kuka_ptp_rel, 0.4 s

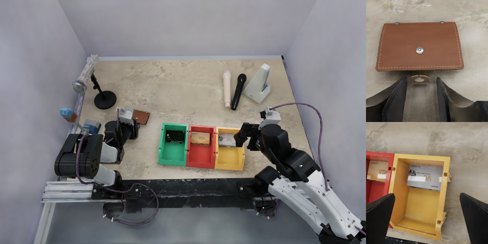R joints 34 22 36 -49 17 29, 171 -229 169, 81 20 -55, 6 -97 -25, 86. L joints -3 85 6 55 12 5, 306 259 18, 88 -25 -40, -27 -96 1, 35. Camera -176 25 933, 48 0 -88, -2 -100 0

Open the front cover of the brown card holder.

L: PTP_REL {A1 -0.28, A2 0.78, A3 0.58, A4 0.27, A5 -0.76, A6 -0.02}
L: GRIP(36.2)
